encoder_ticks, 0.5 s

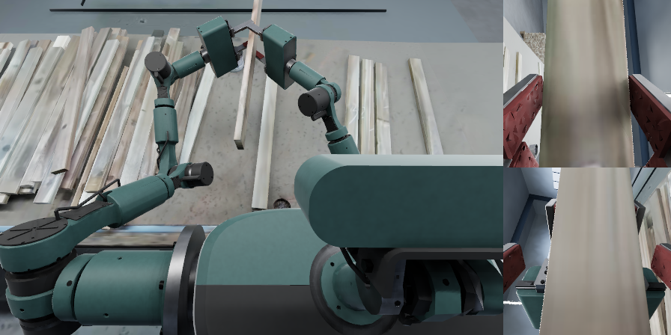R joints 146 -138 86 57 -8 -35 -114, 625 98 322, 76 65 -4, 8 -15 -99, 80. L joints -132 -112 79 -76 -62 65 -23, 667 109 319, 47 -87 16, -7 14 99, 49. Camera -2 105 759, 45 0 -89, 0 -100 0
3713,475,3029,2701,1958,1651,752,80,541,778,2941,1185,1337,2792,1782,49

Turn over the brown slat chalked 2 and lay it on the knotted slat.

3712,475,3032,2699,1958,1649,752,7,541,778,2941,1185,1336,2791,1780,6
